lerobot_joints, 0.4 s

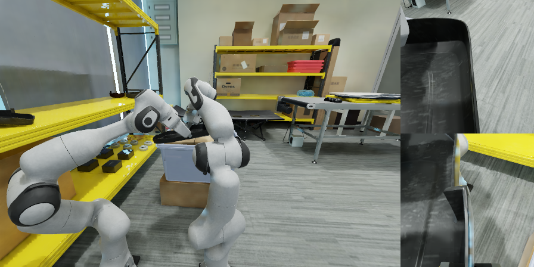R joints 27 -9 -12 -80 27 59 -44, 369 -59 669, -36 34 -87, 87 46 -18, 5. L joints -29 -47 -14 -124 -24 121 68, 230 -85 689, 39 -59 -71, -86 -50 -6, 48. Camera -520 -225 943, 94 9 -32, 10 -100 0
{"right_j1.pos": 27.0, "right_j2.pos": -8.7, "right_j3.pos": -12.5, "right_j4.pos": -80.4, "right_j5.pos": 27.3, "right_j6.pos": 58.7, "right_j7.pos": -43.6, "right_grip.pos": 6, "left_j1.pos": -28.7, "left_j2.pos": -47.4, "left_j3.pos": -14.3, "left_j4.pos": -124.4, "left_j5.pos": -23.6, "left_j6.pos": 121.2, "left_j7.pos": 67.6, "left_grip.pos": 61}

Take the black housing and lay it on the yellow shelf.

{"right_j1.pos": 27.0, "right_j2.pos": -8.6, "right_j3.pos": -12.5, "right_j4.pos": -80.3, "right_j5.pos": 27.4, "right_j6.pos": 58.7, "right_j7.pos": -43.6, "right_grip.pos": 0, "left_j1.pos": -28.4, "left_j2.pos": -46.5, "left_j3.pos": -14.7, "left_j4.pos": -124.9, "left_j5.pos": -24.9, "left_j6.pos": 123.3, "left_j7.pos": 67.2, "left_grip.pos": 0}
